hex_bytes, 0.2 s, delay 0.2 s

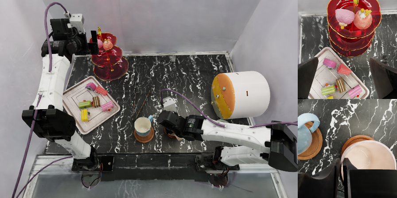R 72 742 294, -26 74 62, 92 0 39, 7. L -305 522 595, 4 53 85, 100 -1 -4, 94. Camera 848, -2 86 51, 100 2 0

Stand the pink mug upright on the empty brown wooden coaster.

80C8057F47FB8087FBFFF800800800800800800000
